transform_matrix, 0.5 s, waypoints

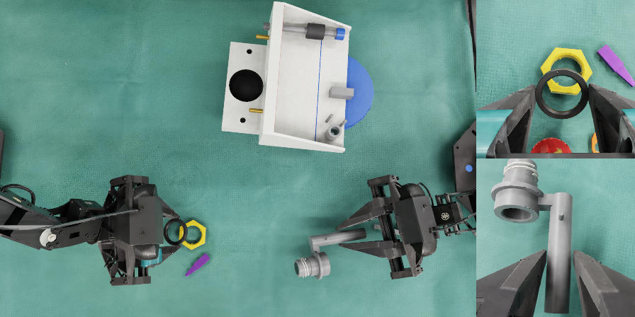R -112 -179 42, -18 82 -54, 98 20 -3, 17. L -110 90 43, 3 -67 -74, -100 -8 3, 41. Camera -143 22 801, 20 -4 -98, 2 -100 4
right matrix: -0.080 0.980 -0.183 -0.112 0.537 0.198 0.820 -0.179 0.840 -0.033 -0.542 0.042; gripper: 0.017
left matrix: 0.077 -0.997 0.029 -0.110 -0.737 -0.076 -0.672 0.090 0.672 0.030 -0.740 0.043; gripper: 0.041

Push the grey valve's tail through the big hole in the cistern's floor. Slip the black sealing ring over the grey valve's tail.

right matrix: 0.021 1.000 -0.023 -0.072 0.384 0.013 0.923 -0.118 0.923 -0.028 -0.384 0.142; gripper: 0.000
left matrix: 0.027 -0.999 -0.046 -0.087 -0.414 0.031 -0.910 0.064 0.910 0.043 -0.412 0.185; gripper: 0.000
